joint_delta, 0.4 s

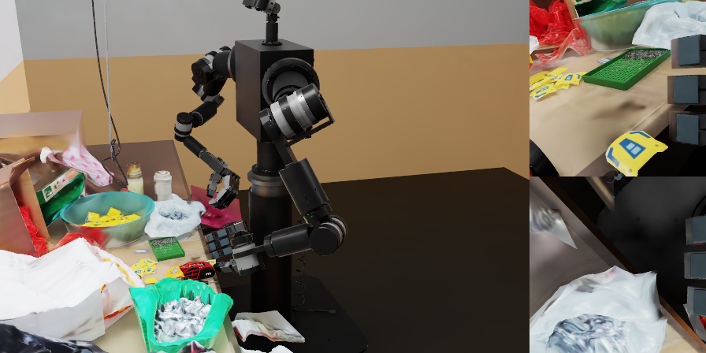R joints 67 -32 -99 -111 -68 -73 49, 123 -314 51, 58 -1 -82, -2 -100 0, 74, tips -111 -55 137, -131 -139 139, -105 -158 137, -81 -176 130. L joints -57 -66 -84 99 -83 -68 -3, 212 114 5, 91 -13 -40, -5 -98 20, 54, tips -110 61 134, -116 122 135, -91 141 135, -68 161 128. Torso joints 28. Base. Head 0 68. Camera 572 1755 911, -29 -89 -34, -95 31 0

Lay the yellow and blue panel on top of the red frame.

R500500500500500500500499t500499500i499499500m500500500r500500500 L500500500501500500500474t501504497i506491492m517478492r516476493 B500500500
